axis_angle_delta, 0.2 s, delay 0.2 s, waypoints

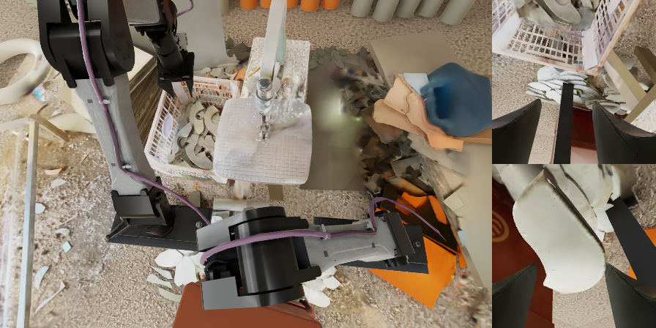R -56 -47 288, 13 -1 -99, 77 -63 11, 68. L 391 271 485, 8 1 -100, 15 -99 0, 52. Camera -75 0 1073, 38 9 -92, 9 -99 -5

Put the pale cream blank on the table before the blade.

right position: 1.1 2.4 8.1; rotation: 0.61 0.06 -0.79 11.0; gripper: 6.2
left rotation: 0.87 -0.31 0.39 0.1; gripper: 5.1
